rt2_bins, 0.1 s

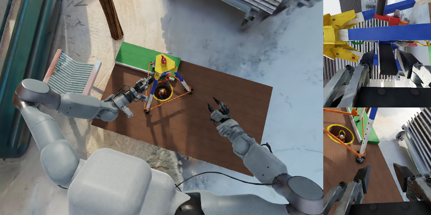R 496 -235 372, 67 56 -48, 72 -33 61, 44. L 525 82 420, 84 -54 0, 0 0 -100, 40. Camera 115 -83 1541, 23 7 -97, 30 -95 0

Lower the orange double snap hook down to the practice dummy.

0 129 133 127 119 120 134 142 128 128 128 128 128 128 151
